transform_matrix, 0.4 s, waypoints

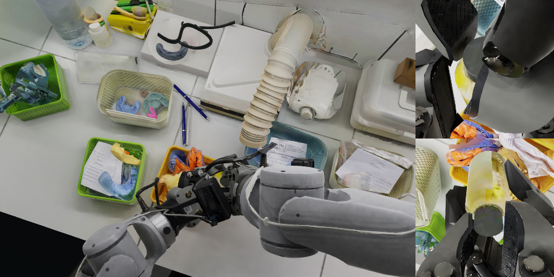R 322 40 185, 21 32 -92, -92 -25 -29, 19. L 334 51 147, 77 -53 -36, -64 -65 -41, 35. Camera 210 48 891, 25 7 -97, 26 -97 0
right matrix: 0.325 -0.923 0.206 0.322 -0.914 -0.250 0.320 0.040 -0.244 -0.293 -0.925 0.185; gripper: 0.019
left matrix: 0.015 -0.641 0.767 0.334 -0.540 -0.651 -0.533 0.051 0.841 -0.407 -0.356 0.147; gripper: 0.035

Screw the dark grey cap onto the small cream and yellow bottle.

right matrix: 0.285 -0.936 0.206 0.325 -0.923 -0.211 0.321 0.040 -0.257 -0.282 -0.924 0.185; gripper: 0.031
left matrix: 0.013 -0.638 0.770 0.334 -0.539 -0.653 -0.532 0.051 0.842 -0.408 -0.352 0.149; gripper: 0.000
